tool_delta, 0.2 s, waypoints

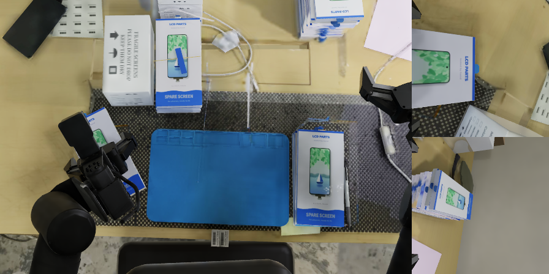R 332 806 317, -25 25 93, 96 -3 27, 107. L -223 980 181, -26 83 50, 88 -1 47, 107. Camera 1013, 0 98 20, 100 0 0

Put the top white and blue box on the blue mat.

L496500506500500500500
